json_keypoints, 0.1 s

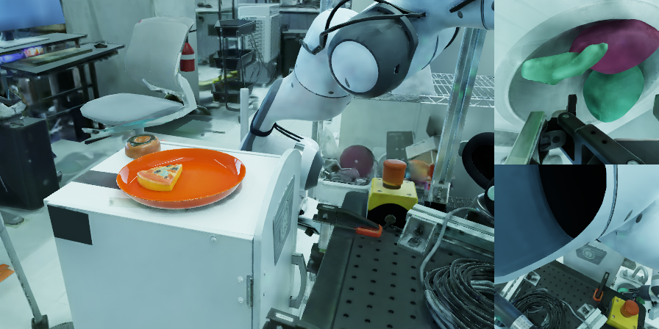R 517 -249 -360, 11 57 -82, -79 55 28, 78. Camera 242 476 278, 35 -84 -41, -92 -38 0
{"arm": {"points": [504.0, -317.4, -262.3, 555.8, -276.2, -373.6, 479.1, -222.4, -346.7]}}

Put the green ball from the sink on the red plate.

{"arm": {"points": [506.4, -313.9, -274.4, 558.6, -273.6, -385.9, 481.8, -219.1, -359.3]}}
